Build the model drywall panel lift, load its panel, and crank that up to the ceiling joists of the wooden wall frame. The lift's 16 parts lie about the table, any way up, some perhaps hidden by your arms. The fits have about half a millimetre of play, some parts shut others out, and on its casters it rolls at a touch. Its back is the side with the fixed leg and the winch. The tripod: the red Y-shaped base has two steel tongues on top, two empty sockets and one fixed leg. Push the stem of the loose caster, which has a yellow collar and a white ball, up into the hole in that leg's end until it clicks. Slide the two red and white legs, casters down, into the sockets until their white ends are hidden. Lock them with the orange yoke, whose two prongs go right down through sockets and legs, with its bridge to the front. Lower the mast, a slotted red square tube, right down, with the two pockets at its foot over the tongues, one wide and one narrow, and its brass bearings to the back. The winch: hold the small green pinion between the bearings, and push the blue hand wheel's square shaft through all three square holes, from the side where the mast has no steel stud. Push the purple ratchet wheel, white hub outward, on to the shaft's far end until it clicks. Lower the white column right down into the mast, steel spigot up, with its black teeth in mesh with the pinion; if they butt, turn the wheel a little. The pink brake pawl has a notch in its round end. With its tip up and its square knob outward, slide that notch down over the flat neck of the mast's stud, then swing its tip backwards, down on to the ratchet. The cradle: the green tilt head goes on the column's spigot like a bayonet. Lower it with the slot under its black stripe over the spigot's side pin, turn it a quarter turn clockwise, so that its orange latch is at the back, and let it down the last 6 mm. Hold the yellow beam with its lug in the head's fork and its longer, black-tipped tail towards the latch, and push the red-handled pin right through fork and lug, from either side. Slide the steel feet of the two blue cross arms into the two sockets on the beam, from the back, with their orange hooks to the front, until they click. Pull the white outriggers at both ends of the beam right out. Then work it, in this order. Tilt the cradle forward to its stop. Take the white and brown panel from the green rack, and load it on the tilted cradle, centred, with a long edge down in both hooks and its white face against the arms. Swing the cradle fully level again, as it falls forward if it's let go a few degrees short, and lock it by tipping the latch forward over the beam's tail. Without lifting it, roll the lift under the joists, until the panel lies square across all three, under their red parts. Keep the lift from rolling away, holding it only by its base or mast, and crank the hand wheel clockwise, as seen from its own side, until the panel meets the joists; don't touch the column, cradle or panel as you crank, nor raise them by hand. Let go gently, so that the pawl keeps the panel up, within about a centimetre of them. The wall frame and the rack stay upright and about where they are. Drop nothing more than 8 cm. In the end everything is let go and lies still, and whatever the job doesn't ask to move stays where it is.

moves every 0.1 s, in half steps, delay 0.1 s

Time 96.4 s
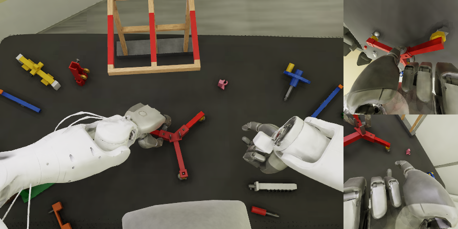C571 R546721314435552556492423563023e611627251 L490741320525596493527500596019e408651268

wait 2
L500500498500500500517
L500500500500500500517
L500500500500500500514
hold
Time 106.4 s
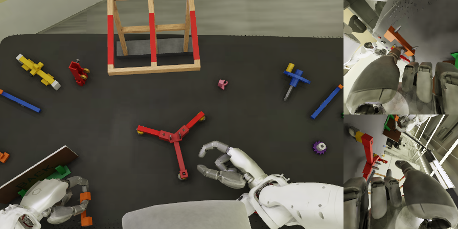C571 R517721296403522507486467407023e610652256 L440734276558581502483510598017e380642202

R452490473544476495500 L520492505502506492490
R446486471544474495500 L522492505502506492490
R446488471545476493500 L522490505503508490490
R444488471545476493500 L522492507503508490490
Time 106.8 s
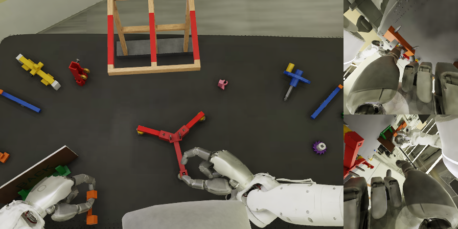C571 R504718290404527496506505400027e605658259 L445732277564577500489510599017e380643205

R442488468544474495500e468510524 L522492507500506492490
R442490468546474495500e484526505 L522492505500506492490
R446496469545474493500 L522492505503508490490
R448496469543474493500 L522492505503508490490
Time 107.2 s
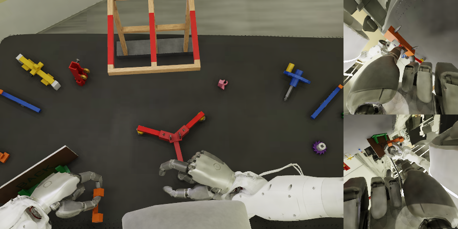C571 R492716282407535487527539412027e598660264 L449730278569572497495509599017e379645209

R448498469543474493500e473512514 L522492505502508492490
R450502471543472493500 L522492505502506492490
R454504471543470493500 L522490505503506490490
R454504471543470493500e465502518 L522490505503508490490
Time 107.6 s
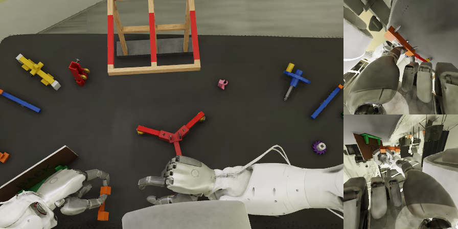C571 R481716275413546481546562437027e591662268 L454728279574567494501508600017e380646214

R456510473541470492500e471512510 L522492507502508492490
R459512475541470492500 L522492507502506492490
R462512474541470490500 L522492505502506492490
R461514476541470490500e467508510 L524492505503508490490
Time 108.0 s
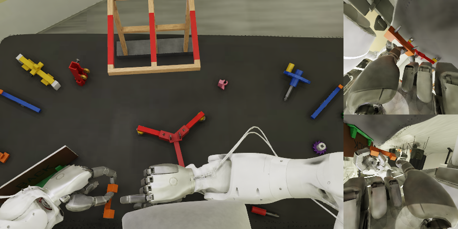C571 R472718270420556478560573467027e584662272 L458727280577563491506506600017e380647218

R479508487522482495500e488518499 L514494505502504494490
R496502496
hold
hold
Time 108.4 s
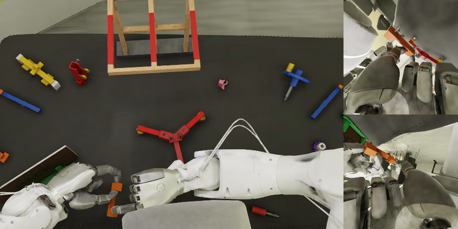C571 R468720267425563478566574489027e580663273 L461726281580560490509505599017e380648221

R494506500
R488510497
R486508495e503532488
R488508497e509538485
R492510498
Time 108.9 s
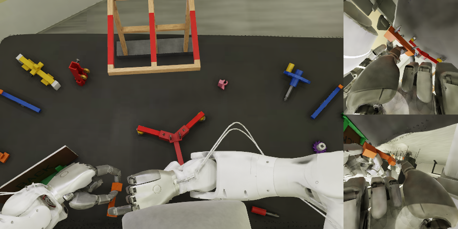C571 R465721266425563478566574489027e579666272 L461726281579560490509505599017e380648221

R492506498
R492506498
R492506498e505522490
R492504498e507526488
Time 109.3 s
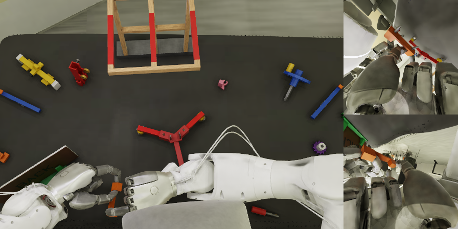C571 R463722265425563478566574489027e578670271 L461726281579560490509505599017e380648221

R496506500
R496506500
R494504498
R494504498
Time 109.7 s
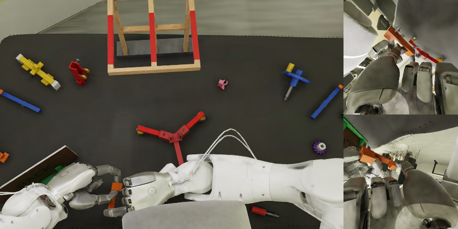C571 R462724265426563478566574489027e578673270 L461726281579560490509505599017e380648221

R496504498e502516492
R496504498e503518490
R496506500
R494504500
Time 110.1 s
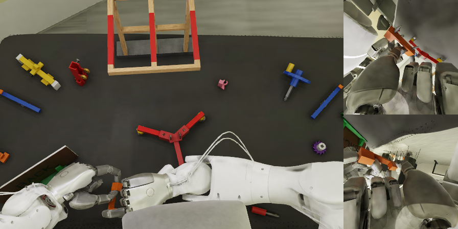C571 R461724265425563478566574489027e578675269 L461726281579560490509505599017e380648221

R494504498
R494506498500502500500
R496504500
R498502500500500500485
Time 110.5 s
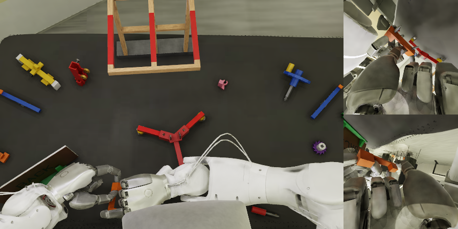C571 R460725264425563478566574488027e577676269 L461726281579560490509505599017e380648221

R500500500500500500485
hold
hold
hold
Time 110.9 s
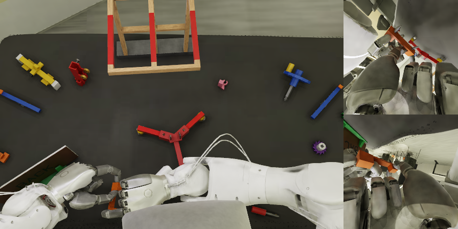C571 R460726264425563478566574488014e577676269 L461726281580560490509505599017e380648221

hold
R500500500500500500486
R500500500500500500486
R500500500500500500489
R500500500500500500489
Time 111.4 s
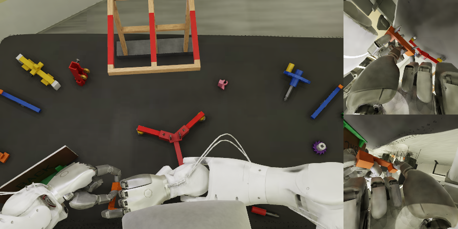C571 R460726264425563478566574488014e577676269 L461726281580560490509505599017e380648221

R500500500500500500489
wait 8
L500500498500500500518
L500500498500500500518
L500500500500500500512
hold
hold
